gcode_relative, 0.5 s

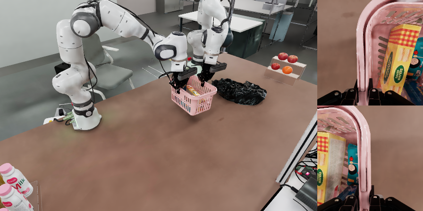R 325 -33 216, 4 9 -100, -13 -99 -9, 17. L 358 151 208, -4 -8 -100, -14 -99 8, 16. Camera 1045 -793 886, -62 51 -60, 64 77 0

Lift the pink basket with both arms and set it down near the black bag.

T1 G91 G1 X5.7 Y38.8 Z-21.5 A0.1 B0.0 C-0.1 S0.1
T2 G91 G1 X5.5 Y38.9 Z-19.7 A0.0 B0.0 C0.0 S0.1
